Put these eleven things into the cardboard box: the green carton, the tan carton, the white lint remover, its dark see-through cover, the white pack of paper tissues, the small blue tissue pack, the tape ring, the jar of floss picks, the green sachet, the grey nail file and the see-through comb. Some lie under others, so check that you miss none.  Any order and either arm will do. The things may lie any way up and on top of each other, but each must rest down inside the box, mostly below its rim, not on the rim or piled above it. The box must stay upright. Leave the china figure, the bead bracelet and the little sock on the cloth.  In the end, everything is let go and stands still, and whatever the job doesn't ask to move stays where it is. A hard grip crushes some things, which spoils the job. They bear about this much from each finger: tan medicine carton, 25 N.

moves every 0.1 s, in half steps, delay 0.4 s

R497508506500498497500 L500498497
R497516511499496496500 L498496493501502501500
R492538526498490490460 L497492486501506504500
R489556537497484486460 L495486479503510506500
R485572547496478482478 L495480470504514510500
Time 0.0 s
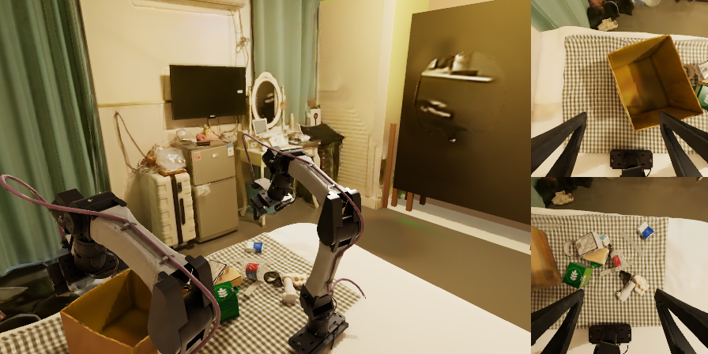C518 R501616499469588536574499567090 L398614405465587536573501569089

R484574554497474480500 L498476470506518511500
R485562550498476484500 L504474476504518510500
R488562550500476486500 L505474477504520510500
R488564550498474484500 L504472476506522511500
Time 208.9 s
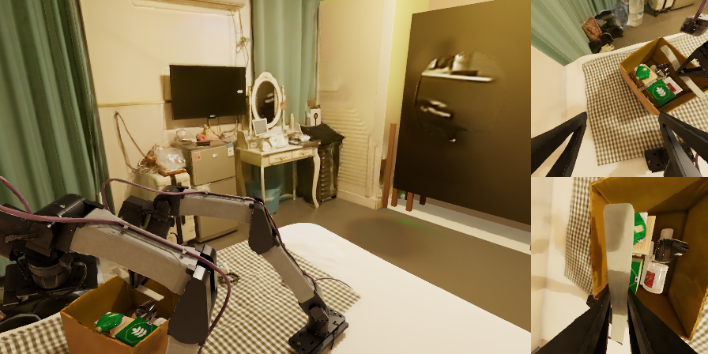C518 R415634427463590477537537585020 L393602386460576551587514548089

R479572493503500489500
R482560493503500491500
R483556495503500491500
R483552495503500491500
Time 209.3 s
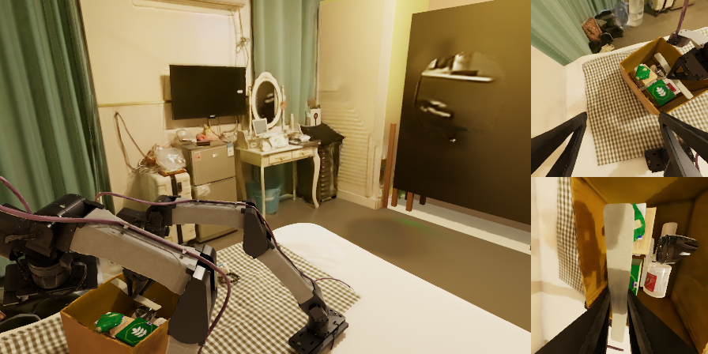C518 R413643427469592477541534584020 L393602386460576551587514548089

R483550495503500494500
R484548496503500494500
R487548496503500494500
R487552496503500491500
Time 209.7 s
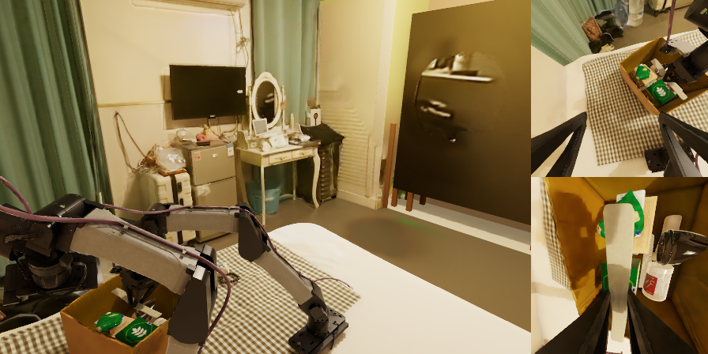C518 R413649427474594477543532584020 L393602386460576551587514548089

R487552496503500491500
R486546495503500494500
R489536494
R486530495
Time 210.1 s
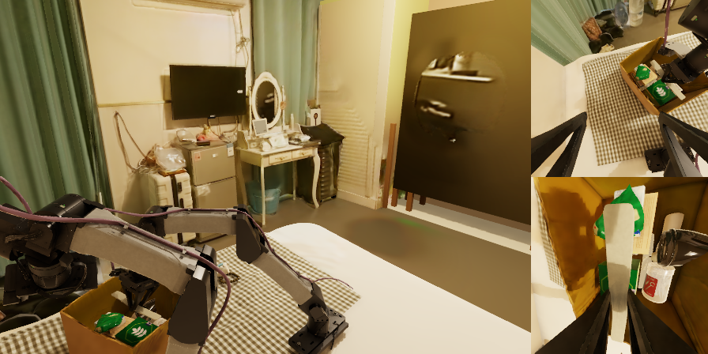C518 R413651427476594477543531584020 L393602386460576551587514548089

R486530495
R486530495
R487528496
R489522500
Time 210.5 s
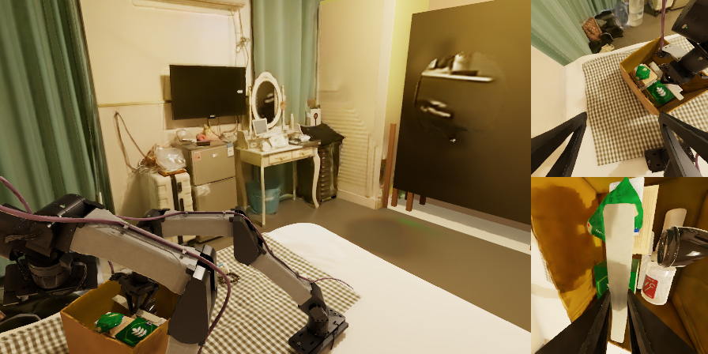C518 R413654427478595478544530584020 L393602386460576551587514548089

R493512502
R497506503
R500504503
R501504501
hold
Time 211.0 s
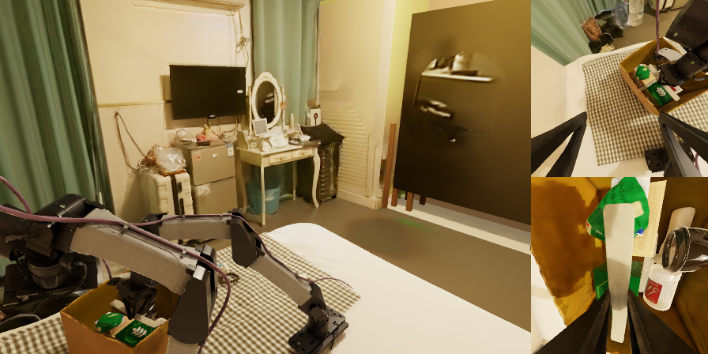C518 R411656425479595478544530585020 L393602386460576551587514548089

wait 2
R501502501501500499514
R501502501501500499512
R501500501500500500507
hold
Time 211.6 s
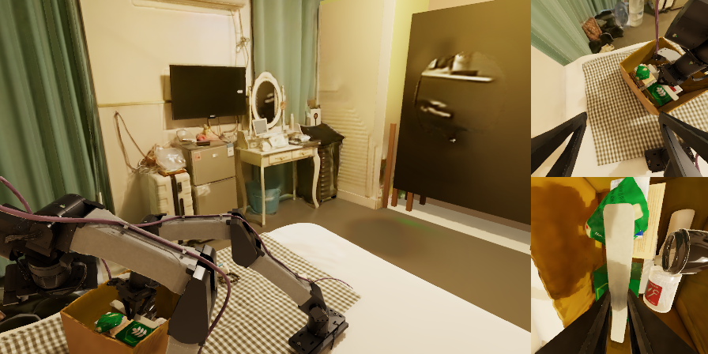C518 R411657426478595478544530585020 L393602386460576551587514548089

hold
R500494500
R500484500
R500476500500500506500
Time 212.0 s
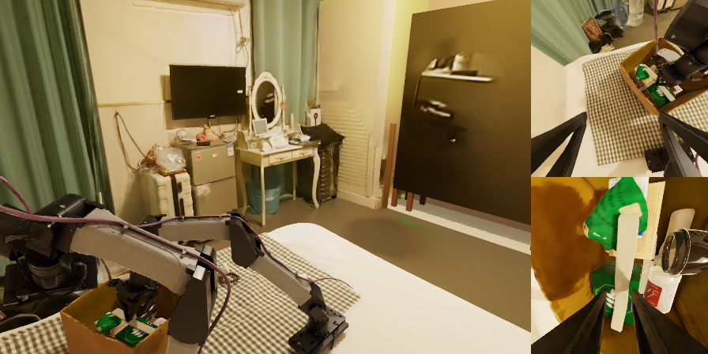C518 R411658426479595478544529585032 L393602386460576551587514548089

R499450499499502513500
R497426500497502520500
R500392500496502530500
R503362500495502537500
R513356501496502538508
R521366501496502535508
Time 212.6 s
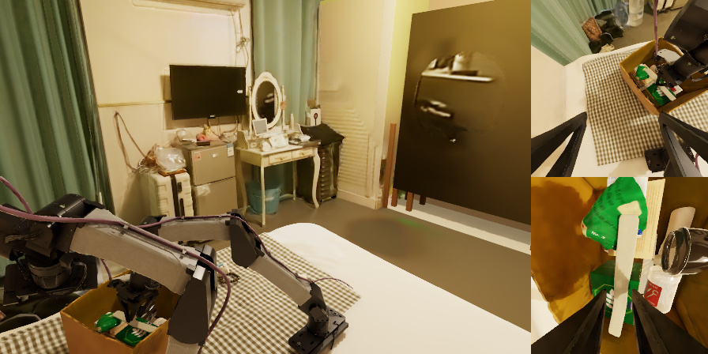C518 R411658426479595478545529585032 L393602386460576551587514548089

R540398502496502524515
R551422505497502517511
R561434506497500511518
R567436509497500511513
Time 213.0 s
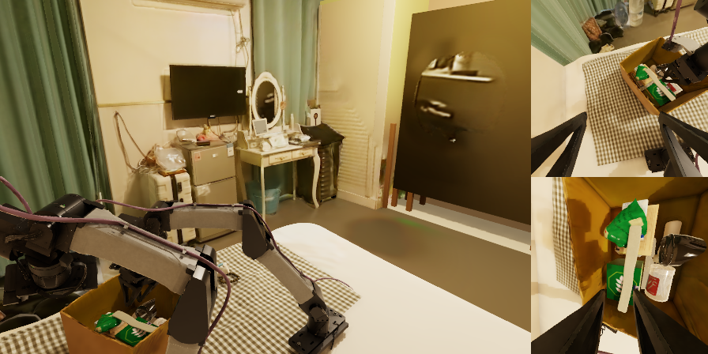C518 R413643426467592478541535584037 L393602386460576551587514548089

R567434509497500511519
R564438509497500511513
R555444506497500511507
R548454505497498509515
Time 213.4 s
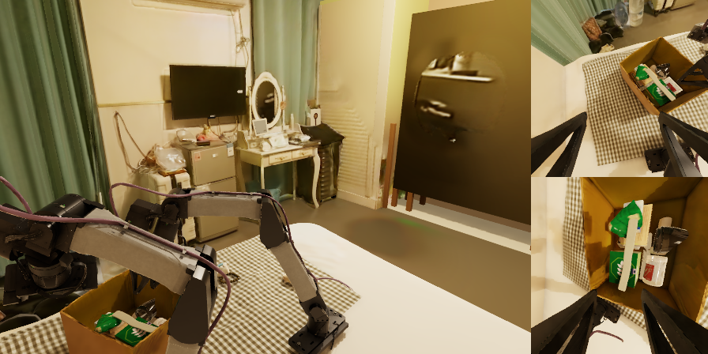C518 R422635426463590478540537584059 L393602386460576551587514548089

R542462505499498507515
R535466504497498506508
R533468504497498506500
R530468504497498506500
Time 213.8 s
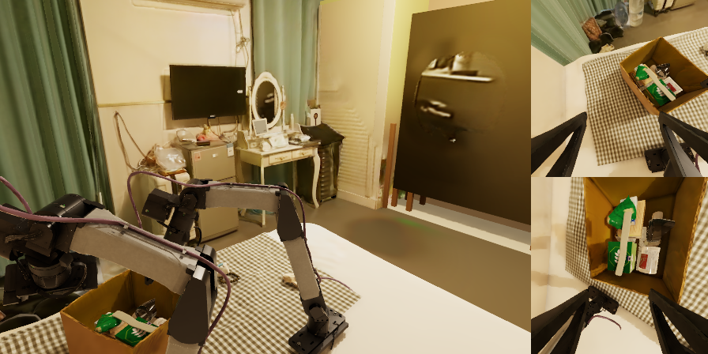C518 R431629428461589478540538583078 L393602386460576551587514548089

R528468502499498507500
R528470502499498507500
R528470502499496507500
R525472502497496506500
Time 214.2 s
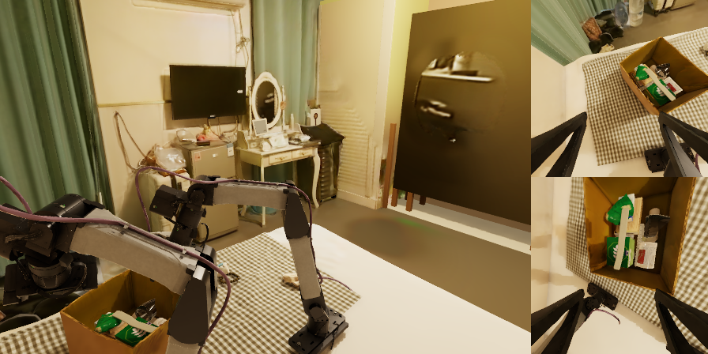C518 R435627428461589478540538583089 L393602386460576551587514548089

R518474501497496506500
R516476501500496506500
R513478498500496506500
R511478500500496506500
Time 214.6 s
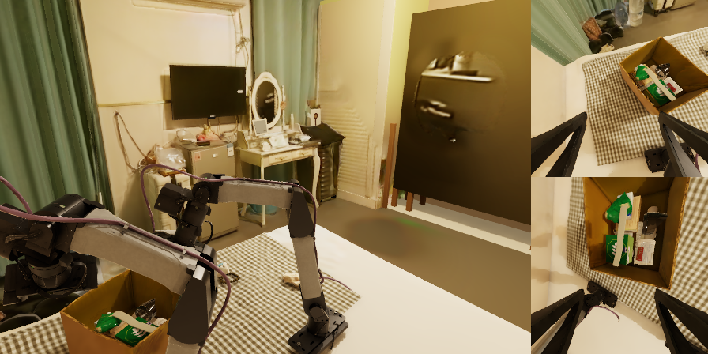C518 R438625429460589478540539583089 L393602386460576551587514548089

R511478500499496507500
R511476500499496507500
R510478498499498507500
R506486500
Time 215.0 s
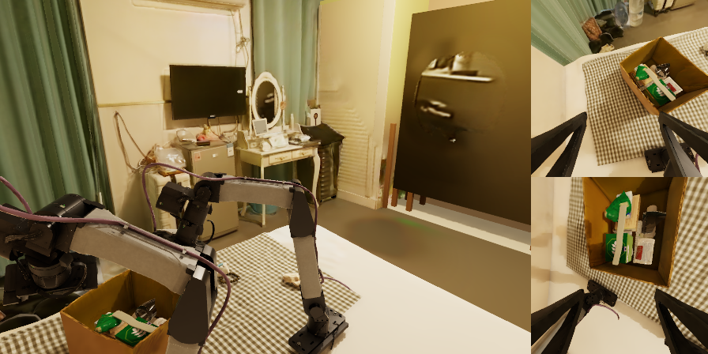C518 R439625429461589478541539583089 L393602386460576551587514548089

R501496499
hold
R497504500
R497504500
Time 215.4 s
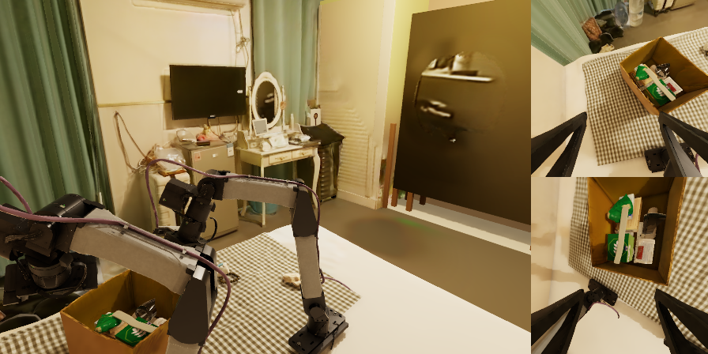C518 R440622429458588477539540583089 L393602386460576551587514548089

R497504500
R497502500
hold
hold
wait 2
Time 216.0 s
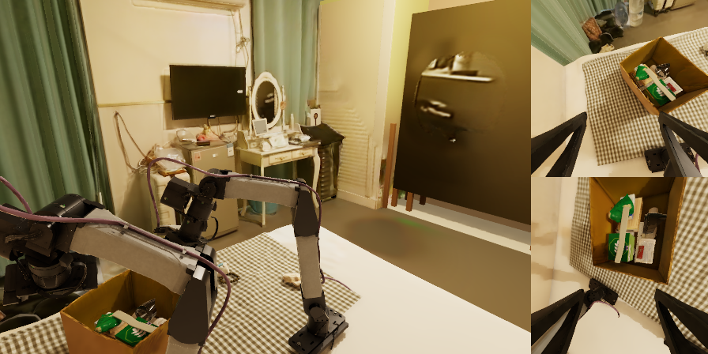C518 R441622429458588477538540583089 L393602386460576551587514548089

hold
hold
hold
hold
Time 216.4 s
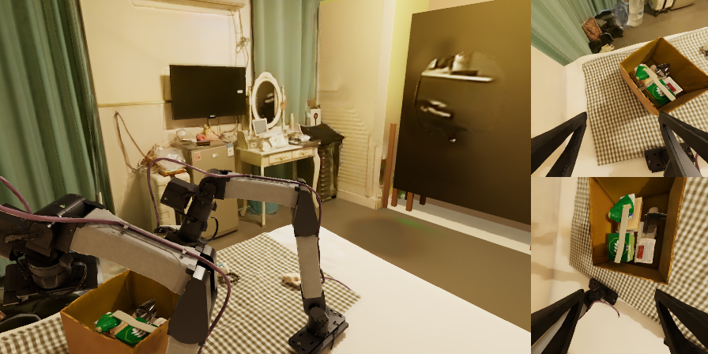C518 R441622429458588477538540583089 L393602386460576551587514548089

hold
hold
hold
hold
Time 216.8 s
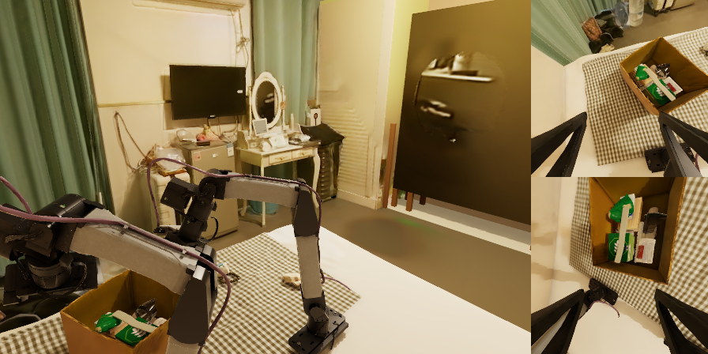C518 R441622429458588477538540583089 L393602386460576551587514548089

hold
hold
hold
hold
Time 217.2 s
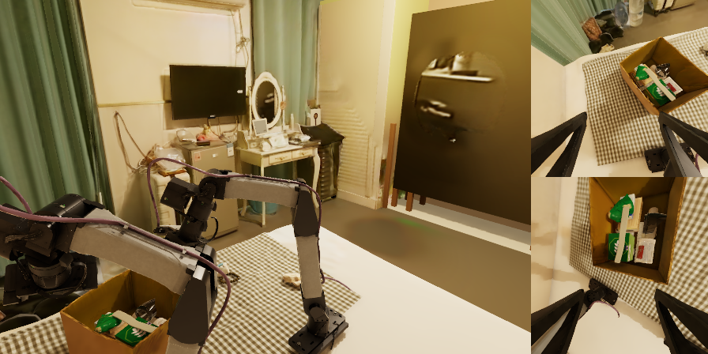C518 R441622429458588477538540583089 L393602386460576551587514548089

done
